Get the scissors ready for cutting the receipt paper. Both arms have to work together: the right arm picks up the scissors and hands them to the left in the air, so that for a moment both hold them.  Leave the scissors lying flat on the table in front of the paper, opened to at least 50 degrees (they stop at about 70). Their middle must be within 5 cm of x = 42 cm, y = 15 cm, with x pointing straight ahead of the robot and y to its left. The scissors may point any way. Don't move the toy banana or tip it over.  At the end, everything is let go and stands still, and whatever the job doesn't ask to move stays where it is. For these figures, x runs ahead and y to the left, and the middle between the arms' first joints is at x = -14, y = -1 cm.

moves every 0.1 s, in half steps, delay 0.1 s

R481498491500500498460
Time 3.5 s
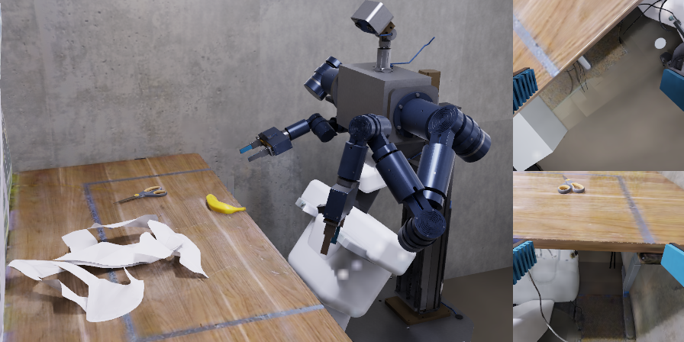C519 R489680810411536470468499595092e623658855 L543671599477597491535517592092e597646577

R462496480503498494460
R428490463506496489460e332596559
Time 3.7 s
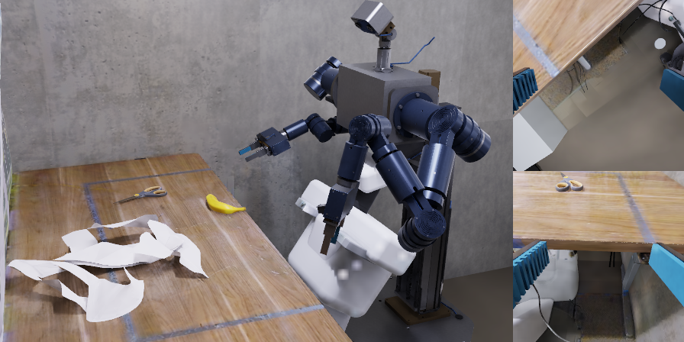C519 R485681809412538471468498595057e613664858 L543671599477597491535517592092e597646577

R400488451506496485465e252608555
R384480447510494487481
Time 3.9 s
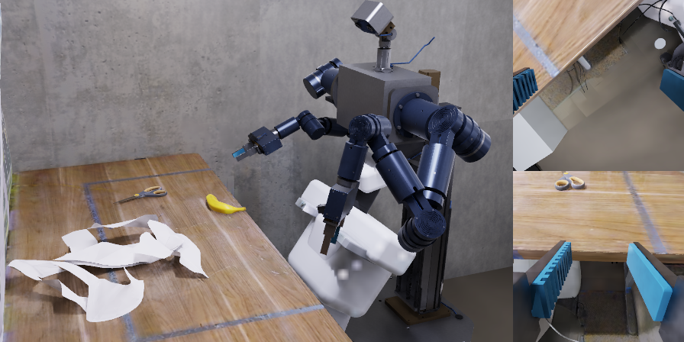C519 R474679803415544470467500594027e590674862 L543671599477597491535517592092e597646577

R379480442510494485495
R377478442508496485500
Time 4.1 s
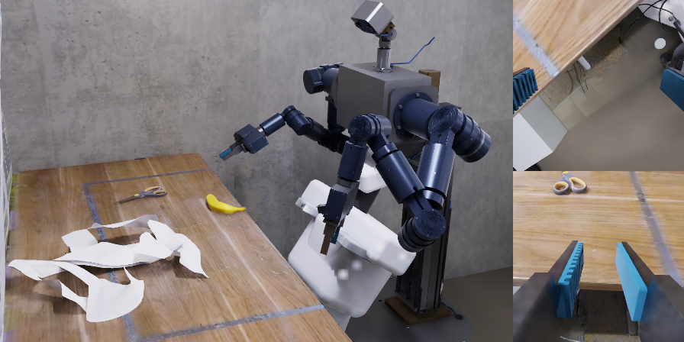C519 R461678797419551470465499594024e563680859 L543671599477597491535517592092e597646577

R379478442506496485500e303470453
R379482442506494485500e328448457
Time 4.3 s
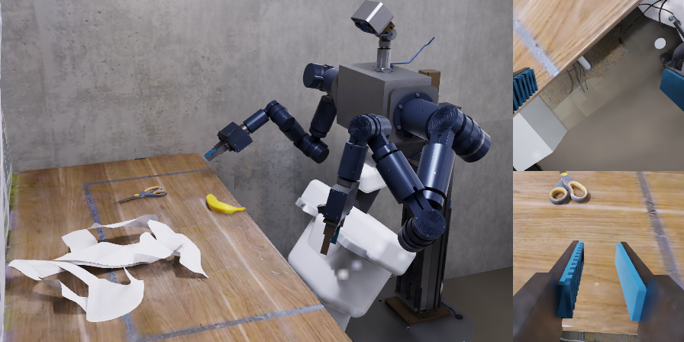C519 R447676790423556470464500593023e541678854 L543671598477597491535517592092e597646577

R379484444508494485500
R381492441507496483500
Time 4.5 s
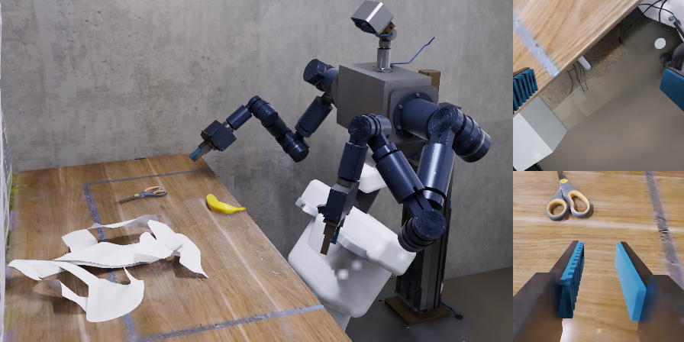C519 R433675785427562471462499593023e524672848 L543671598477597491535517592092e597646577

R384500439507496483500
R383502441508494483500e401410441
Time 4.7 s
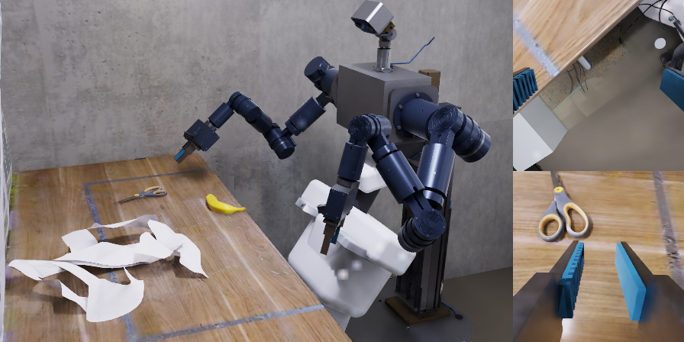C519 R420676779432568472461500592023e512664841 L543671598477597491535517592092e597646577

R383502441507494483500e408396438
R402518454506496489500
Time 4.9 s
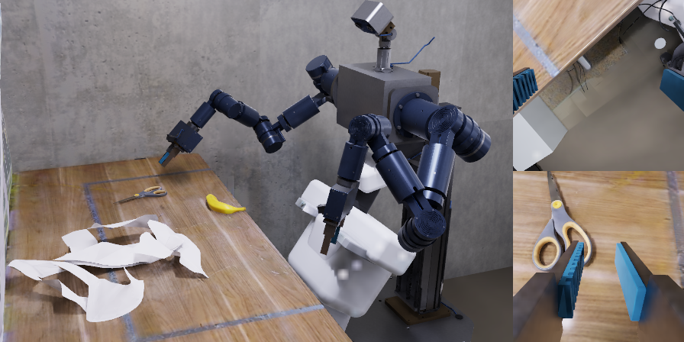C519 R407677773438573472459501591023e503654833 L543671598477597491535517592092e597646577

R425536459505498491500
R465548479503498494500
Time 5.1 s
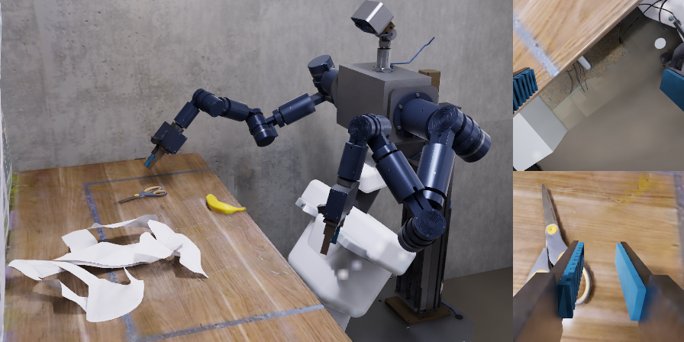C519 R398681769441576473459501591023e499648827 L543671598477597491535517592092e597646577

R493544491e501500506
R504534501e500500512
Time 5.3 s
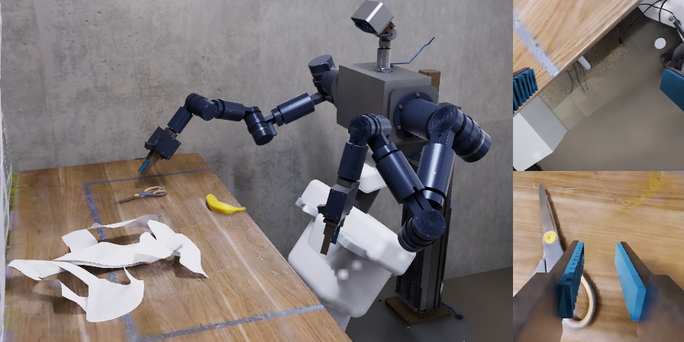C519 R397685766441576471458502591023e498646826 L543671598477597491535517592092e597646577

R504510503
R502504500
